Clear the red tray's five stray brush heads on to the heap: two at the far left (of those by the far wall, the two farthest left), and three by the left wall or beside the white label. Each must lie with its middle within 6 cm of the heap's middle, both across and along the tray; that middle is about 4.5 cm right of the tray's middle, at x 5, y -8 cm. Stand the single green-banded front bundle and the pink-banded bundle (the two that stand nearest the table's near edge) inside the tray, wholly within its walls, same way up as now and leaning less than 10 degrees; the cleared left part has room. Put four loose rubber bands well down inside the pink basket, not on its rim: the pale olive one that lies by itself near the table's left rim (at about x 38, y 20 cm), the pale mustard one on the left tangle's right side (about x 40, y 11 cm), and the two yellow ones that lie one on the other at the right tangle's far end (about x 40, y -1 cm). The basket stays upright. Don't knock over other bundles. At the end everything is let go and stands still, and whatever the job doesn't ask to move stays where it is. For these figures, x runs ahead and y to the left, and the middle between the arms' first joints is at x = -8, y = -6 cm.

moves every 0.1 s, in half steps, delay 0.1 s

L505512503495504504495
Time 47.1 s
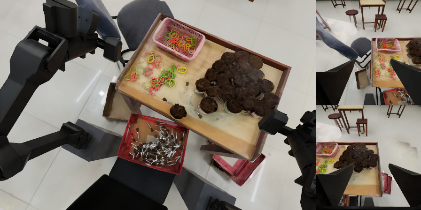C575 R602623277535565568590497457086 L463622344533563570590501457087

L510526506493510508500
L524556514484520519488
L535582520477530528491
L543602525471538534482
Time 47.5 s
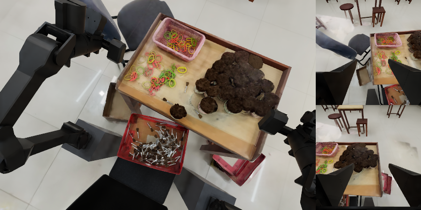C575 R602623277535565568590497457086 L468633347533574558584506445065

L547608527468542535493
L547614530467542536479
L547614530466542538494
L547614530466542538478
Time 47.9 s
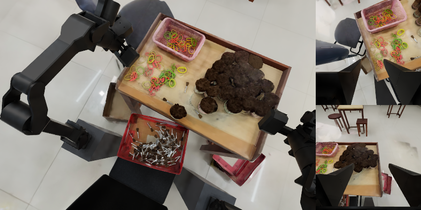C575 R602623277535565568590497457086 L477657352525592530562508422036

L546614529466542538495
L542604527470538536481
L539594525473536530500
L528564519481526521489
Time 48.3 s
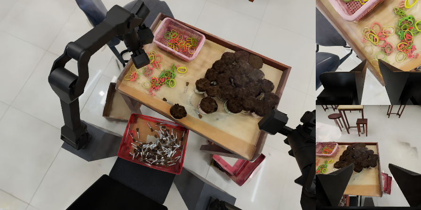C575 R602623277535565568590497457086 L484677357508599506539502408020

L518542513487516514500
L508516507496506507500
L502504504
hold
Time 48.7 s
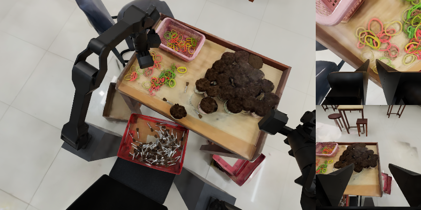C575 R602623277535565568590497457086 L487685358500600497530498405015

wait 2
L503502502501486498500
L506508501501472498500
L509520501500452500500
L511530502500440500500
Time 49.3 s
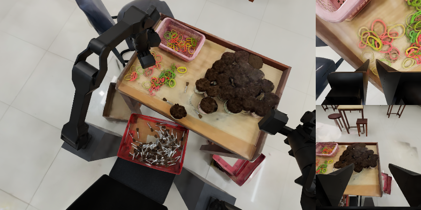C575 R602623277535565568590497457086 L488686359500600498546498411015

L509534501500454500500
L505532499500476500500
L503522499
L500516500
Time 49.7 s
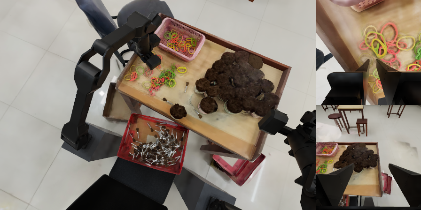C575 R602623277535565568590497457086 L489692359500600498564499423015

L499512502
L500512500
L498508499
L498506499
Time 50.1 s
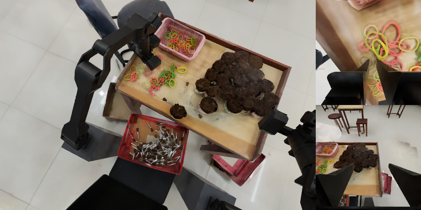C575 R602623277535565568590497457086 L489693359501600499564499424015

L500506500
L500504500
L500504500
L500506500
L498506499
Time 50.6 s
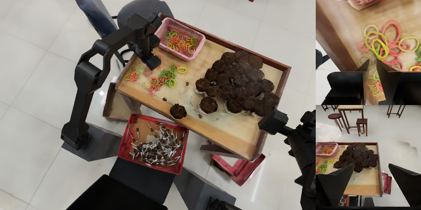C575 R602623277535565568590497457086 L489693359501600499564499424015

L498506499
L500506500499500502485
L500506500499500502485
L502506497
L500506496
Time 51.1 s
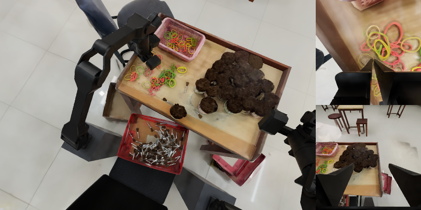C575 R602623277535565568590497457086 L489693360500600500565500424003

L502490497501500498500
L502472497505500496500
L506434501512500491498
L508402507518500485498
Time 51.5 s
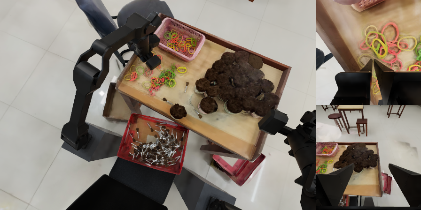C575 R602623277535565568590497457086 L490688359503600503564500423003

L529402526524494479498
L547418542526490476498
L572450563528484472498
L586470578529480471498
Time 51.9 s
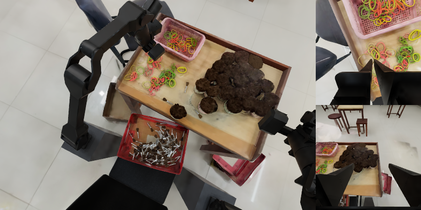C575 R602623277535565568590497457086 L496672366515597518568503427003

L591486581526478471498
L588490579525480473498
L569514561519486479498
L549536547513488486498
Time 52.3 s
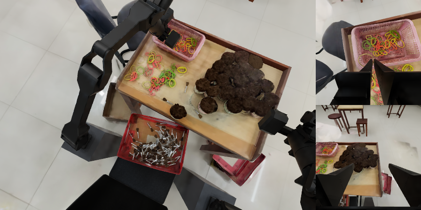C575 R602623277535565568590497457086 L515670382530587540579501438003

L526562527503494495498
L512576514497498501498
L504562505
L502540504
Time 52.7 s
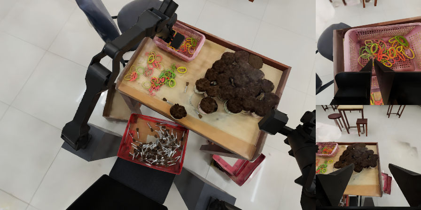C575 R602623277535565568590497457086 L518684386530586541580500441003

L501516503
L500506500
hold
hold
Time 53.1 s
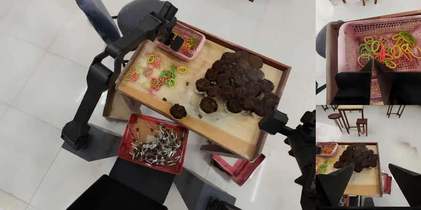C575 R602623277535565568590497457086 L518686386530586541580500441003

hold
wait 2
L500500500500500500516
L500500500500500500516
L498484496500500500514
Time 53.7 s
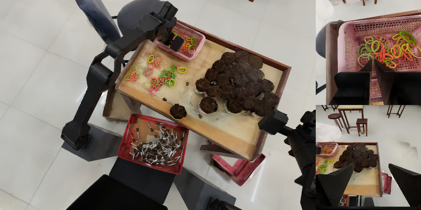C575 R602623277535565568590497457086 L518686386530586541580500441022

L496468495
L492436486503504499500
L488416477504508500500
L486442464502528508500
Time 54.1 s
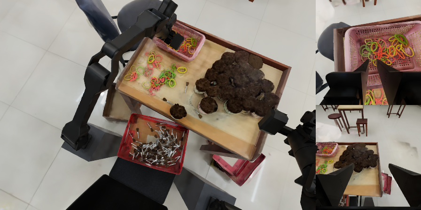C575 R602623277535565568590497457086 L517675384531586542579501439017

L489474456500544516500
L488512445495560525500
L487524439494568529500
L488528437494572529500
